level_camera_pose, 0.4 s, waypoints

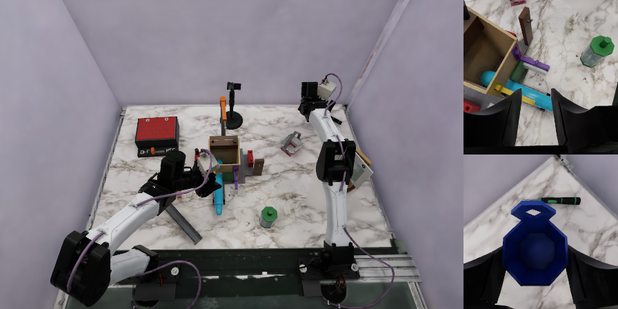R 399 849 807, 57 52 63, 76 -4 -65, 75. L -40 789 422, 82 39 41, 45 0 -89, 41. Camera 954, 1 83 56, 100 -2 0
R600712452557552563576496435075 L490697355582539541545500411041

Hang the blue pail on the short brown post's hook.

R589690438546549574585500447034 L490697355582539541545500411042
